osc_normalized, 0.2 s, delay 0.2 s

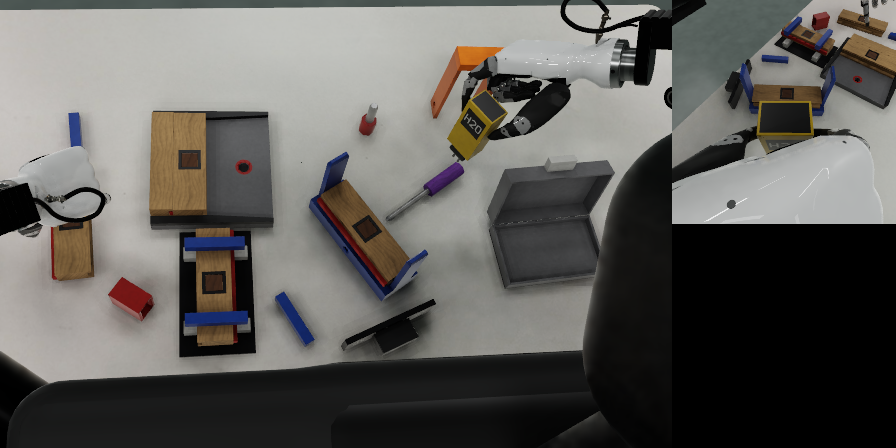R 432 -122 197, -45 62 -65, 81 59 0, 39, tips -36 116 223, -30 171 204, -40 120 159, -60 125 150, -80 130 142. L 379 388 39, 5 16 -99, 57 -81 -11, 79, tips 35 95 227, 25 190 203, 41 123 159, 61 128 151, 82 134 144. Camera 5 181 879, 39 -16 -91, -6 -99 14

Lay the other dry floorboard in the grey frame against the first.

[0.000, 0.000, 0.000, 0.000, 0.000, 0.000, 1.00, 0.000, 0.000, 0.000, 0.000, 0.000, 0.000, 0.000, 0.000, 0.000, 0.000, 0.000, 0.000, 0.000, 0.000, 0.000, -0.002, 0.000, -0.059, 0.000, 0.000, 0.000, -0.84, 0.000, 0.000, 0.000, 0.000, 0.000, 0.000, 0.000, 0.000, 0.000, 0.000, 0.000, 0.000, 0.000, 0.000, 0.000]
